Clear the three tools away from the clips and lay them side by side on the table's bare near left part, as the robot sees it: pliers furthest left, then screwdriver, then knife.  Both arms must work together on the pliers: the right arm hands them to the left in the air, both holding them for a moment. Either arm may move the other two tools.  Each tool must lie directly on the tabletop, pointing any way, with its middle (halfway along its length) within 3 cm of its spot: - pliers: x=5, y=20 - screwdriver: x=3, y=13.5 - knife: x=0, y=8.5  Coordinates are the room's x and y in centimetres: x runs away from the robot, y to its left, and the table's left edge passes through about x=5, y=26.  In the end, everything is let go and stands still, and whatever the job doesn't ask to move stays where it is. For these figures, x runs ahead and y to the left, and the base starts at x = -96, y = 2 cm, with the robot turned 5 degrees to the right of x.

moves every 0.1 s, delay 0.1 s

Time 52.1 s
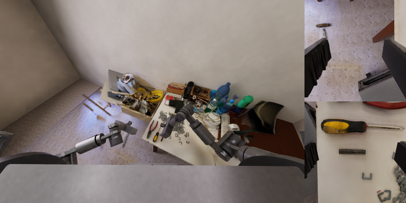C551 R519711337472595512543501590077e601667284 L453716347519591537590499456051e371669280 E500550

R497478507502500504500
R498484505501500503500
R499492502
hold
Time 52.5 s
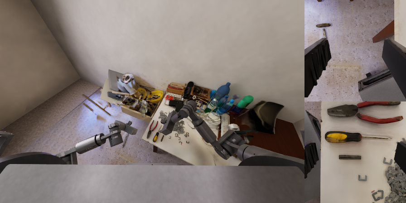C551 R518701340466593515543501590077e601666286 L453716347519591537590499456051e371669280 E500550

hold
hold
hold
hold
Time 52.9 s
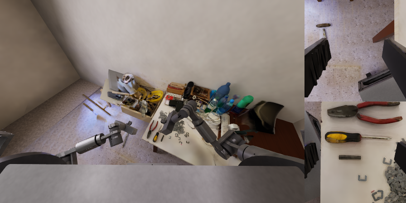C551 R518701340466593516543501590077e601666286 L453716347519591537590499456051e371669280 E500550

hold
hold
hold
hold
